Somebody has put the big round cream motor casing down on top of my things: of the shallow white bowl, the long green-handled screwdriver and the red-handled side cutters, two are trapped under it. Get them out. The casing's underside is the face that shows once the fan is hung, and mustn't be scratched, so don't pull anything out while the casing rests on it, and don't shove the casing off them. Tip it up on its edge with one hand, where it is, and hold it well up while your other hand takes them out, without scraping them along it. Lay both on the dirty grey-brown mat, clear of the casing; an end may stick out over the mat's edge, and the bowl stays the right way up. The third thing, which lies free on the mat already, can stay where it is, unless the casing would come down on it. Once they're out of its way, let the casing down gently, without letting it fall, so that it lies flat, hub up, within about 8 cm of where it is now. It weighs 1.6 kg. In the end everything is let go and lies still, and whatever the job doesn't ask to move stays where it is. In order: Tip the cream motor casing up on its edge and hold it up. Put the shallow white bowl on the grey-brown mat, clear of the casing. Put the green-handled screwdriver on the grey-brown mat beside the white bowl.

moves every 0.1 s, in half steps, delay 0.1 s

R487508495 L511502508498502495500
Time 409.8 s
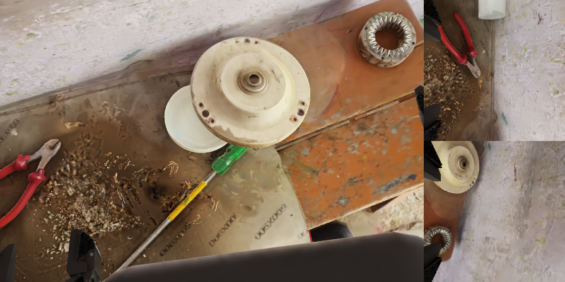C578 R569660313454558567582499557082e607619188 L438694261483559579597497523083e468623135

R473516490499496497500 L520506518494502490500
R438536476497492496492e535466503 L545506543489504478500e457548534
R412550469498488495492e550460513 L564508562485506469500e449574561
R391564453496484495485 L580506579483512464500
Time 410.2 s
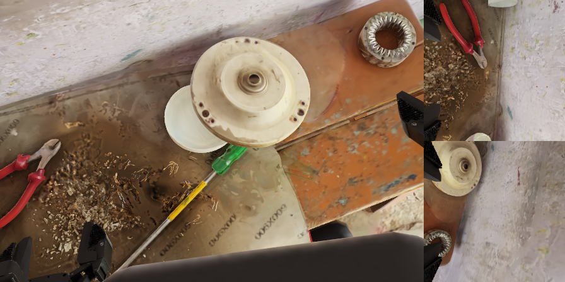C578 R562664311455559567581495559080e610617189 L444698265492566574597487522083e466629140

R387566453496486495488 L582506587482510461500
R382566450495486497485 L581504594482508461500
R382564453495484497490e527538564 L581506591481508460500e511580665
R384564454495484497486e516552572 L579506590482506458500e506558667
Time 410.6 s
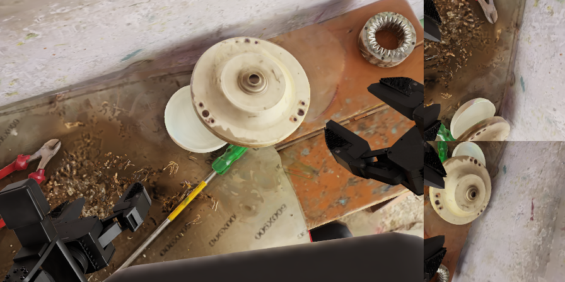C578 R541677303452563561575492566064e615618196 L463701280518576562591463520083e464648165

R387564457497484494490 L579508590482508458500
R385566456497486494486 L582510587480508457500
R383564455496486495490 L582512585480508457500
R388562455496484495487 L580512579481508460500
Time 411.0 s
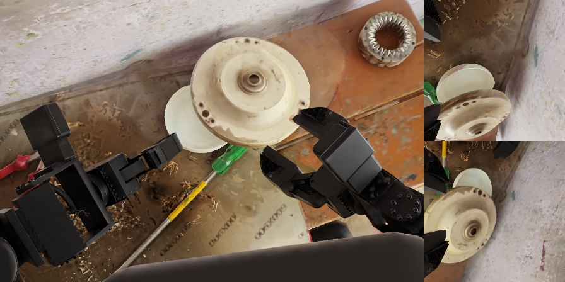C578 R520690295450566556568490573050e614630208 L479704296543576549577441523083e461655194

R395558459497486494490 L577510573480508465500
R413548467498488495489 L562508558484508471500
R428540473497490496493 L550506547487506477500
R456528485499494497495 L533504531492504485500e466484546
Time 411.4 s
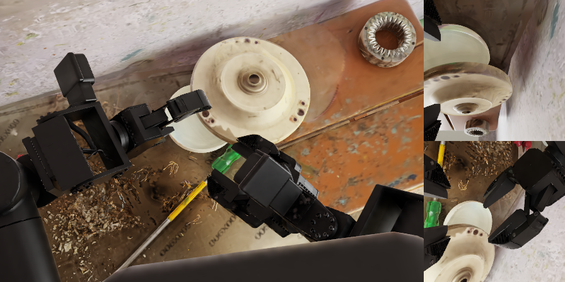C578 R501701288448569550561489579038e604641216 L493707308563568537563427528083e455653213

R472516489 L523500521496502491500e467488528
R487508495 L506504506
R494502499
hold
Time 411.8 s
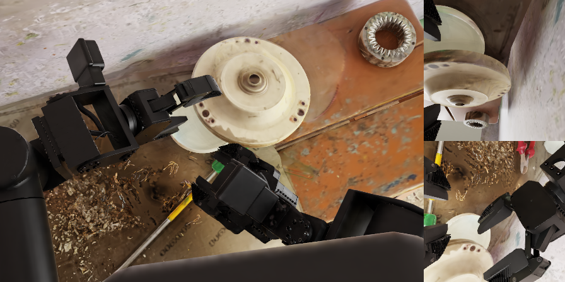C578 R496704286448570548559489580035e600644217 L498707312567565534558424529083e451651219

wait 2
L511506506
L523512512
L533512515e489494512
L534510514e484494512
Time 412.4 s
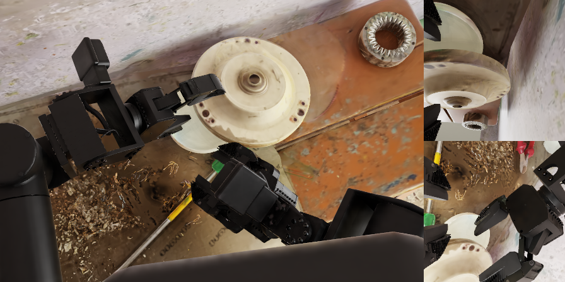C578 R496704287448570549559489580035e600644218 L500709313567566535558425530083e451651219

L522512505
L516508504
L504494502501502498494
L497482496503502495494e465496493
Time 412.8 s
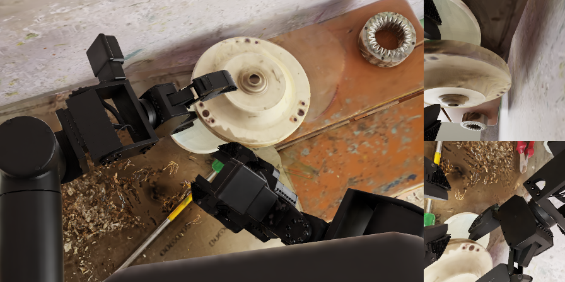C578 R496704287448570549559489580035e600644218 L504710315567566534559425530082e448650220

L489476492504500493481e454496484
L486478488504502493482
L488480489504502493472
L491476491505500491480
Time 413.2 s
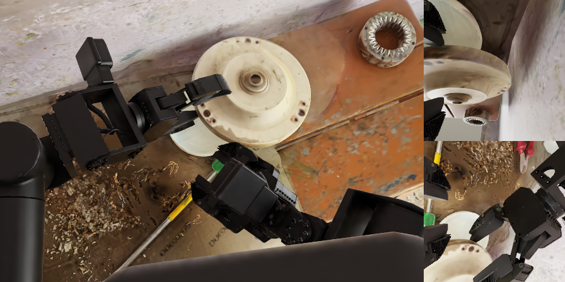C578 R496704287448570549559489580035e600644218 L500708313569563535556422529065e442650218

L495476493505500491473e470496484
L497478494505500491481e466492486
L499478497506502494469
L503474499506502492477
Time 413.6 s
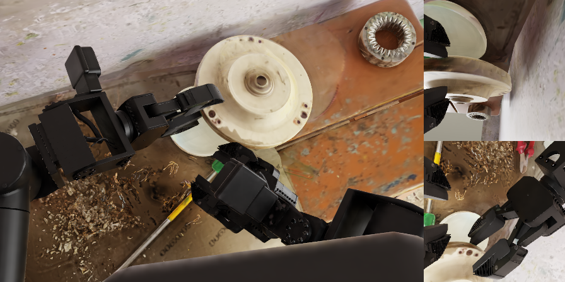C578 R496704287448570549559489580035e600644218 L498706310572560536553420528037e437649215

L509468505504500493477
L514466508501500498486
L525452513498500508487e501498507
L535440519495500513487e505498516
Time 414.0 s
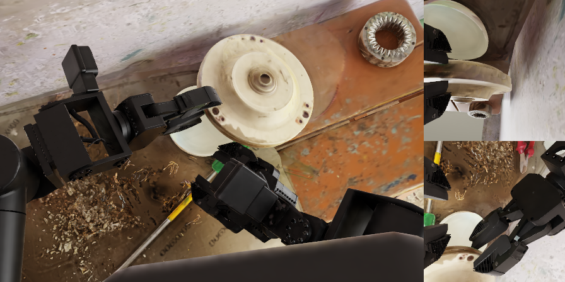C578 R496704287448570549559489580035e600644218 L498703310571562535554421529024e437649215

L544436524492502519490
L549436527490502522490
L553434528491502525490
L556436528491502525490e520480563
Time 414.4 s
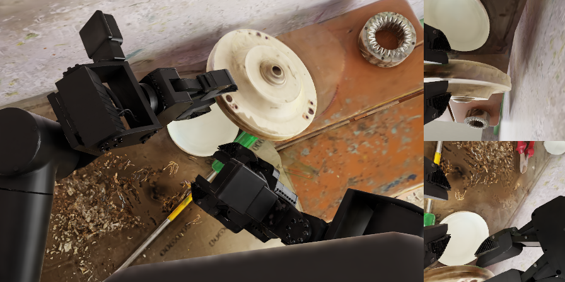C578 R496704287448570549559489580035e600644218 L503696313557577529568436536024e441648221

L554442527491502520490e510474567
L549452522494504520490
L541462517496504512490
L533470515499504506490e499476540
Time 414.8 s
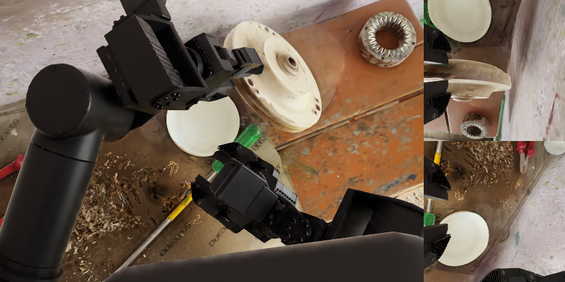C578 R496704287448570549559489580035e600644218 L510688317543587522578452540023e444645231

L519480510e487482525
L511486506
L507488504
L507488504
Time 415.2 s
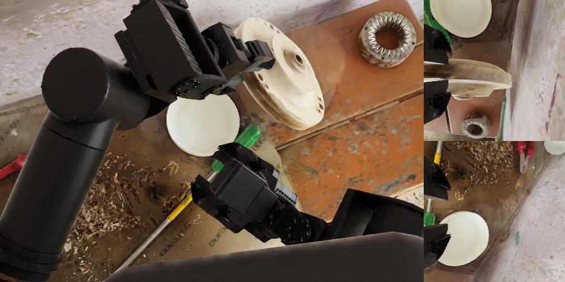C578 R496704287448570549559489580035e600644218 L513687318541589520580454540023e444642236

L507488504
L507488504
L507488504
L505490503
L503492504
L503494504
L503496504
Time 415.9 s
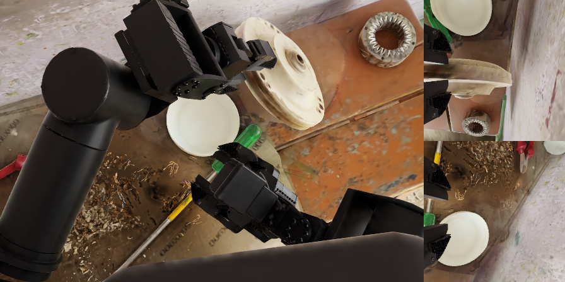C578 R496704287448570549559489580035e600644218 L513686318542589521579453539023e444642236

hold
hold
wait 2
R486516513
R472530526497504501500
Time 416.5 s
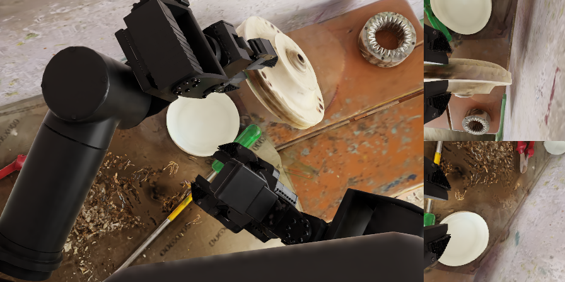C578 R496704287448570549559489580035e599645218 L514685318542588521579453539023e444642236

R462540536
R460546537496504503500
R470546531
R477542522
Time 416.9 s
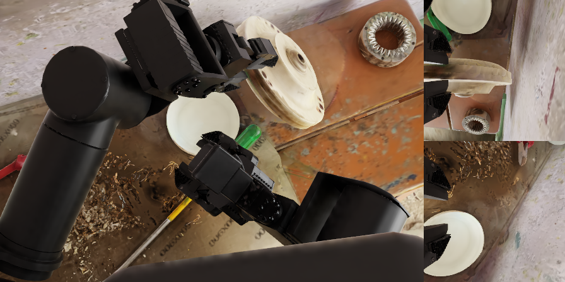C578 R489712293448570549562491578035e591649222 L514685318542588521579453539023e444642236

R487534516e492508532
R489526512e498506533
R494518511
R494512503
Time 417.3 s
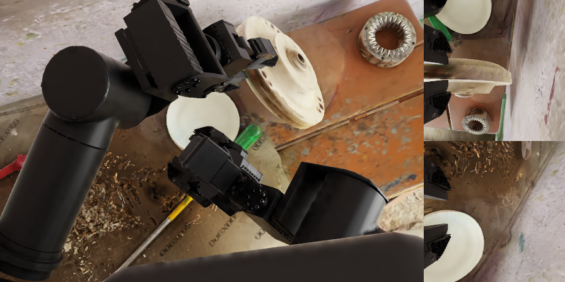C578 R486718297449570549562491578035e588651226 L514685318542588521579453539023e444642236

R497506501500500500466
R498500499500500500466
R500498500500500500475
R498498499500500500494
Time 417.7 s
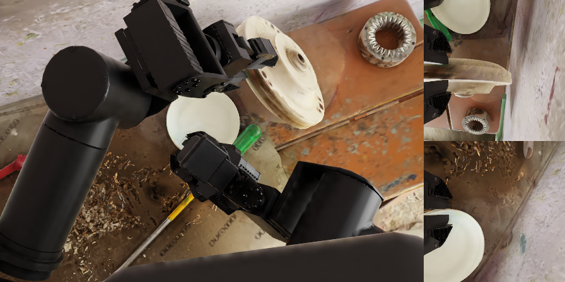C578 R486720297449571549562491578008e588651227 L514685318542588521579453539023e444642236

R498500499500500500494
R498500499500500500494e505500507
Re507500508
hold
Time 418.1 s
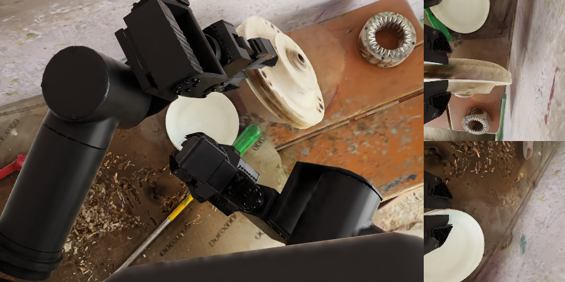C578 R485720297449571549562491578008e588651228 L514685318542588521579453539023e444642236

hold
hold
R496494495
R492488494
R475480475499484502494
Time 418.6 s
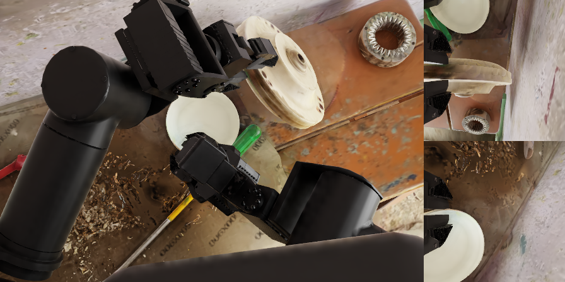C578 R485719296449571549562490578007e589651229 L514685318542588521579453539023e444642236

R461476459501468503494
R453478448502454501494
R452484442502446501494
R457488449502444501494
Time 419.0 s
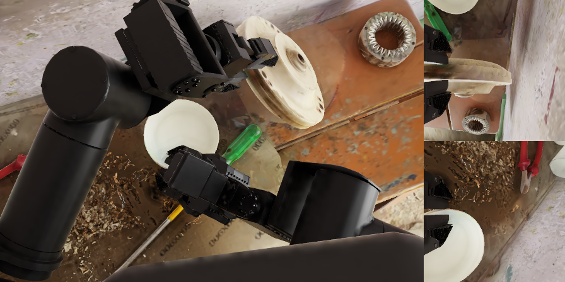C578 R478716287438571534541491591007e591651237 L514685318542588521579453539023e444642236

R461492454503442499494
R460496456503442499494
R457498454502444501494
R445502450502444501494
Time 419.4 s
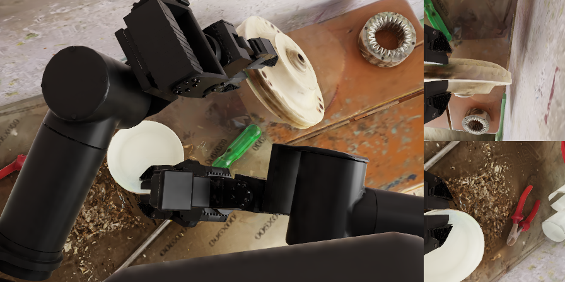C578 R469714276429570506500491600007e592649254 L514685318542588521579453539023e444642236

R435506447501444498494
R439512453501458498494
R448516465503474499494
R469522474501488498494
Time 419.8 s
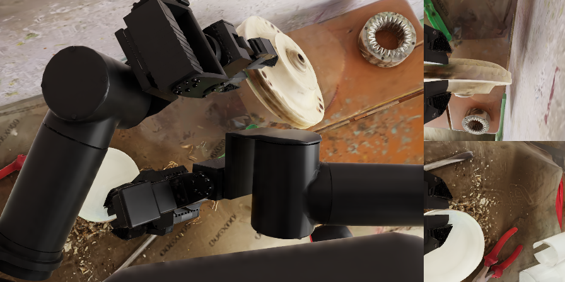C578 R457716266431570483468491594007e582648266 L514685318542588521579453539023e444642236

R475518482
R487516491500498500494
R491508495
R497504501
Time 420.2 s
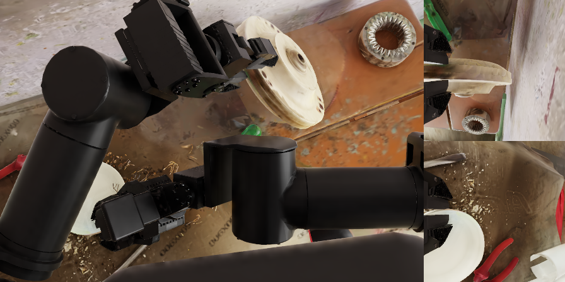C578 R453719262432570480464491593007e577649267 L514685318542588521579453539023e444642236

hold
hold
hold
R500500500500500500523
R500500500500500500524
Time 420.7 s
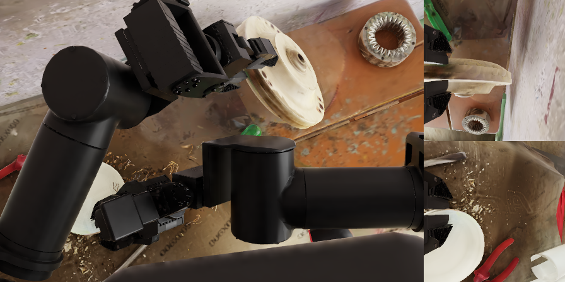C578 R452719262432570480464491593008e576649267 L514685318542588521579453539023e444642236

R500500500500500500520
R500500500500500500509
hold
hold
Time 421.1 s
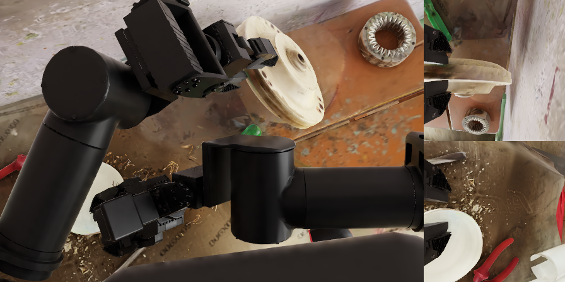C578 R452719262432570480464491593029e577649267 L514685318542588521579453539023e444642236

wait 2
R508486502
R518470505
R543456517505496496500
R563448527509494491500
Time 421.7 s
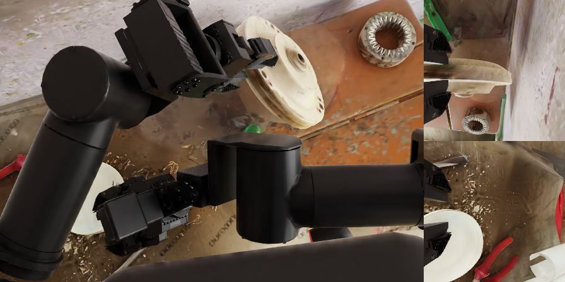C578 R455716263433571480463491592029e579648268 L514685318542588521579453539023e444642236

R588462547520486484508
R604478556528480477508
R613490561533478472511
R612488553531476471508
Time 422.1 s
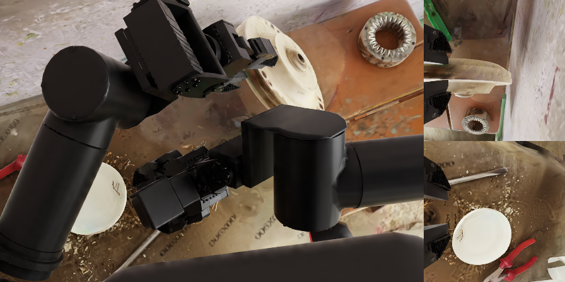C578 R475711273445583486452483586036e590640278 L514685318542588521579453539023e444642236

R610490553530478473510
R606492552529478475507e544448533
R588494538523482478508e535458519
R572496530517486482505
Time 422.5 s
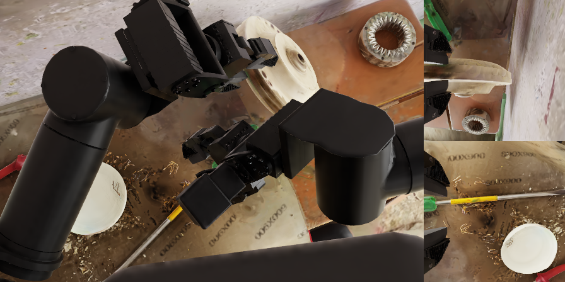C578 R497709285463593498436476573046e598629286 L514685318542588521579453539023e444642236

R549496519511490488505
R531498514508494493500
R512498502
R505500498
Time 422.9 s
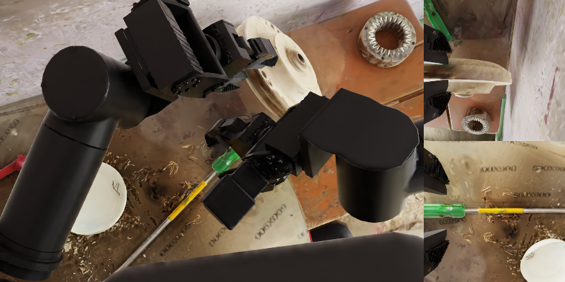C578 R505709289470595504430476567050e601624288 L514685318542588521579453539023e444642236

hold
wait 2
R495520502
R490540501
R489548499
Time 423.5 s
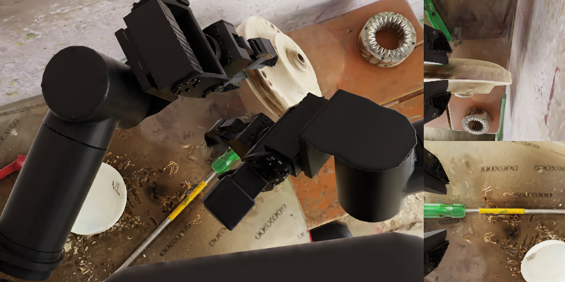C578 R505711289470595504430475567051e601625288 L514685318542588521579453539023e444642236

R492546498
R494536499
R496528498
R496518498
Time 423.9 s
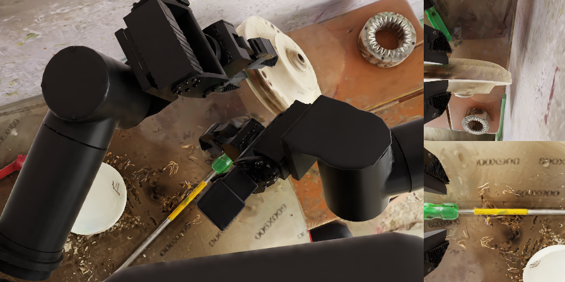C578 R503718289470595504430475567051e598628287 L514685318542588521579453539023e444642236

R497514496
R499508497500500500460
R501504498498500499460
R501502498498500499464
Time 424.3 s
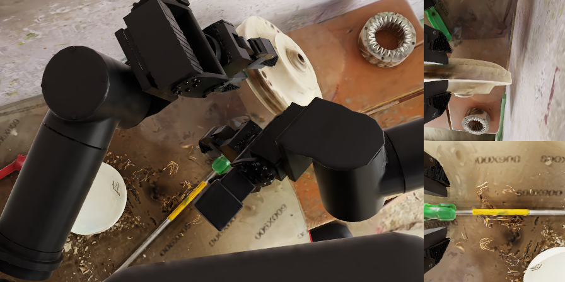C578 R502720289470595504430475567035e597629287 L514685318542588521579453539023e444642236

R500502500500502500482
R500502500500502500484
R501502498500500500484
R501502498500500500484
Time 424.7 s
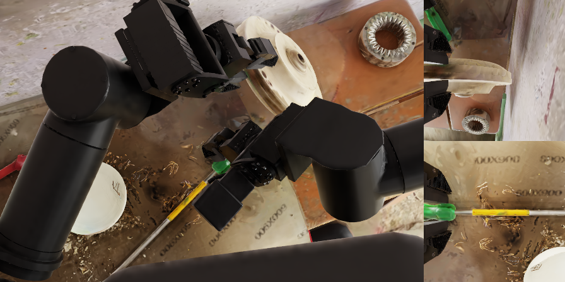C578 R502720289471595504430476567025e597629287 L514685318542588521579453539023e444642236

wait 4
R497494496
R494488494
R469478477500504500490
R443470463500506500490
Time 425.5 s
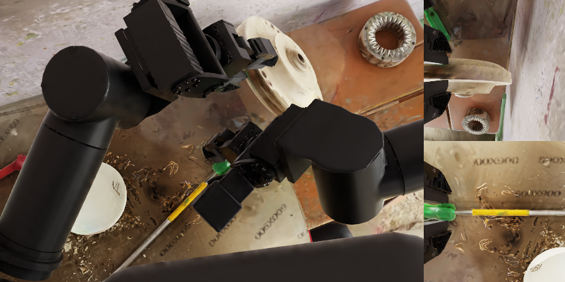C578 R502720288472596504431476568025e595630287 L514685318542588521579453539023e444642236

R422476447499506502490
R423488445501508503490
R433502451499506502490
R449514456498504499490
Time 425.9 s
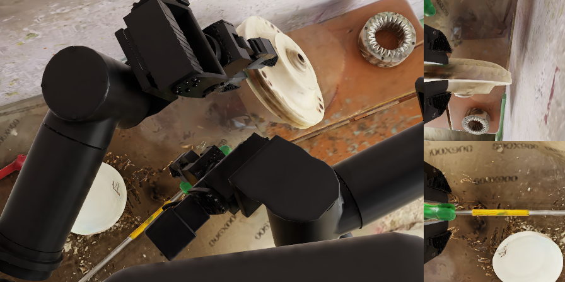C578 R487716279471595506435475572025e581637285 L514685318542588521579453539023e444642236

R466516475501504498490
R475516482e476522473
R486512492502502501490e490518476
R491508491
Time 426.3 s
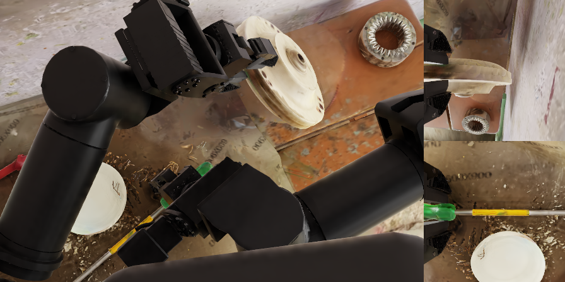C578 R481719273472596507436476573025e573641281 L514685318542588521579453539023e444642236

R494500499
R494496503
R495496504
R495496504
R496496503
R496496503
R496496503
R497496501
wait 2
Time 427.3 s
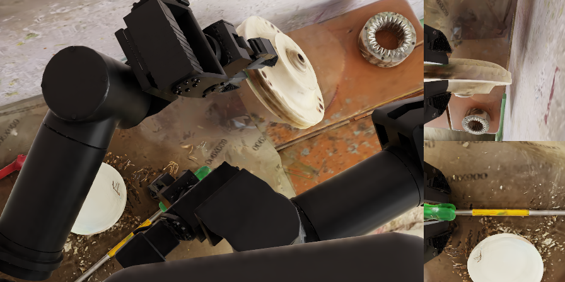C578 R480720273471596507437476573025e572643280 L514685318542588521579453539023e444642236

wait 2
R499500502500500500522
R499500502500500500522
R500500500500500500519
R501502498500500500508
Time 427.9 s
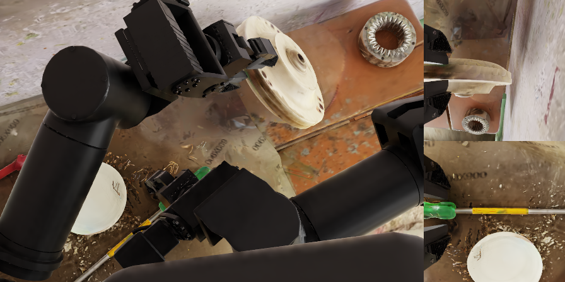C578 R480720273471595507437475573040e572643280 L514685318542588521579453539023e444642236

hold
hold
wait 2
R505490498
R508476498
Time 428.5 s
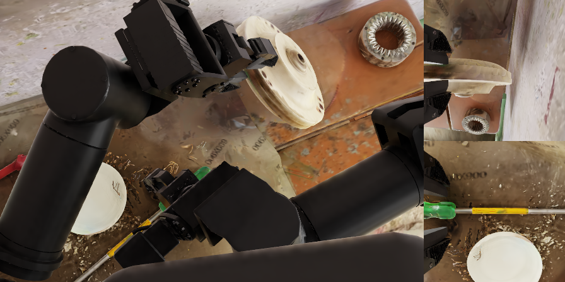C578 R480719273471595507437475573044e572642280 L514685318542588521579453539023e444642236

R519452499
R526436498 Le467482512
R546438502 L491506495503500495490e446482498
R566446504 L481514490506500489490
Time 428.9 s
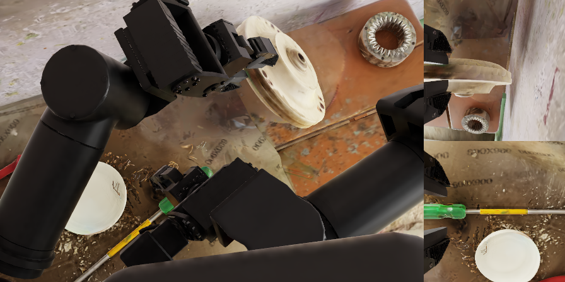C578 R485710273471595507437475574044e575639284 L514685318543588521578452539023e441641236

R573462508e572482502 L470526484510498478490
R562470506e571486490 L463534480512500473490
R547486498 L459542476512500470490e440502438
R528488499 L460544476512498470490e449500443
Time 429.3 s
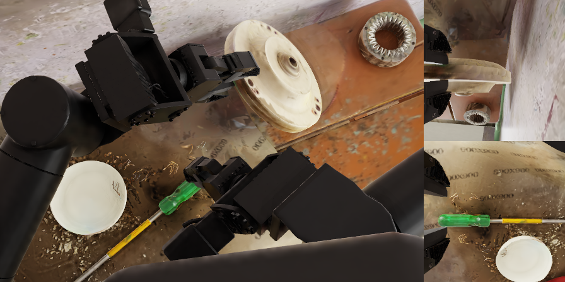C578 R498703274471595507437475573044e587635285 L508690316556578528570437534023e431642228

R512492499 L464546478512498470490
R504498500e510508485 L466548479512498470490
Re508512481 L469548481512498470490
R505504498 L471550482512498470490
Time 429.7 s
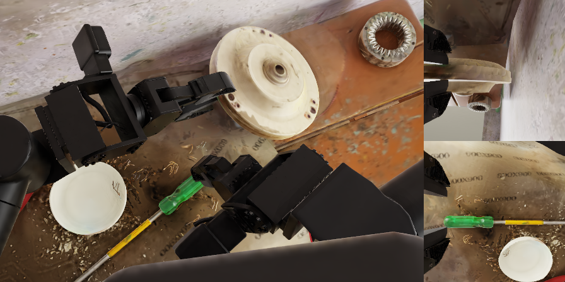C578 R499701274470595507436475573044e590635284 L502698313572560536554420526023e424642219

R504502500 L475552484512498470490
R504502502 L476552485513500471490
Re507510483 L482548488512500474490
Re507512479 L486540492509500480490
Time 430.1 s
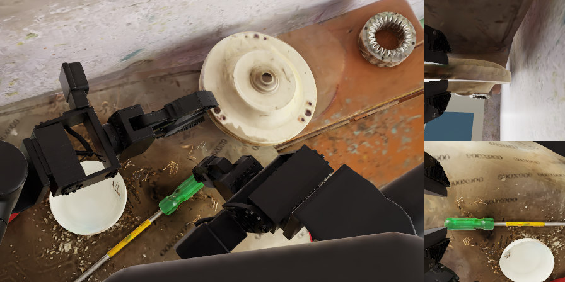C578 R500701274471595507437475573044e591635283 L497707310582539541535408517022e424642218

R504504497 L491532495506500485490
L495526497504500488490
L496518498504500493490
L498514499
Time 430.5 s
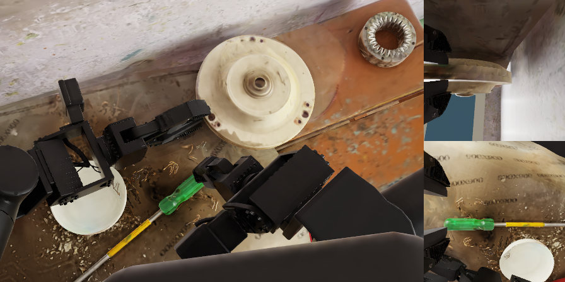C578 R500702274471595507437475573044e592637281 L496713309586528543525404513023e427642223

Re507514479 L497508501501498503505
Re506514476 L499506502499498506500
R502502496 L501502503494500511514
L501502503491500518505
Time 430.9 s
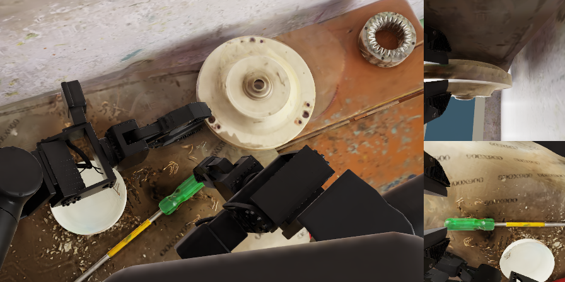C578 R500702274471595507437476574044e593638279 L496715309585531542528405514024e428642223

L501504503490498522508
L499508502490498522500
Re504512480 L490500497495498513500
Re505512478 L478496490
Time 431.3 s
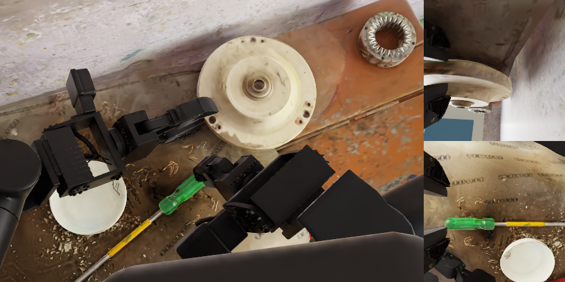C578 R500701274471595507437475573044e593638278 L497715310579546539542411520032e426642220

L460484481498498499506
L448476474498500499505
L452454479499500502529e468492458
L464438483499498502526e472494455
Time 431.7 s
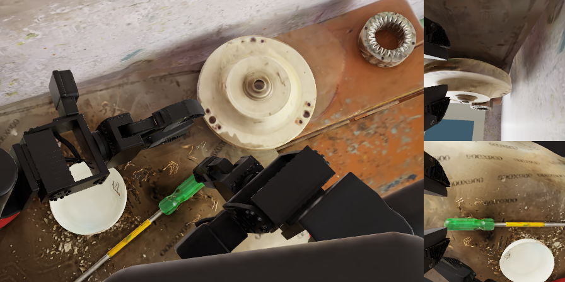C578 R500702274471595507437475573044e594639276 L491710307579547539542412521039e422641216

L478444490501498498528
L482470491500498500516
Re503508486 L491492491499498502509
Re503506486 L495502493
